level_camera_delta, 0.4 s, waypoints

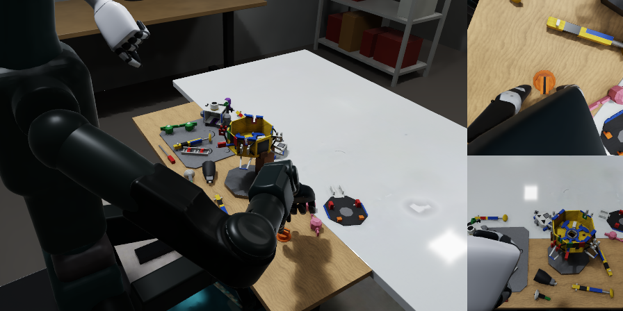R 125 706 679, -11 99 9, 50 -2 87, 34, tips -29 53 215, -22 103 208, -28 67 143, -46 80 131, -69 90 130. L -238 374 914, 37 92 11, 30 -1 -95, 20, tips 8 74 218, 2 115 213, 16 74 153, 34 84 140, 58 94 142. Camera 747, 0 58 81, 100 1 0

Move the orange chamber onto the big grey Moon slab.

R496516500500497500497t500500500i500500500 L500500500500500500507t500501500i500499500
